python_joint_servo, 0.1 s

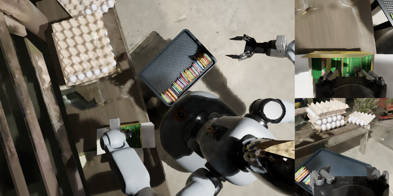R joints -157 55 128 131 72 -31 -45, 279 -391 245, 74 35 -57, 41 -91 -2, 85. L joints 94 65 -33 -103 -104 40 38, 412 284 126, -6 -8 -100, -68 -72 10, 31. Camera 404 111 1242, 3 -4 -100, -78 -63 0
right.servo_j([-2.739, 0.955, 2.233, 2.291, 1.257, -0.536, -0.786])
right.gripper.move(0.085)
left.servo_j([1.638, 1.126, -0.584, -1.796, -1.818, 0.703, 0.670])
left.gripper.move(0.031)

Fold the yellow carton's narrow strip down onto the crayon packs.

right.gripper.move(0.086)
left.servo_j([1.652, 1.146, -0.562, -1.802, -1.842, 0.669, 0.662])
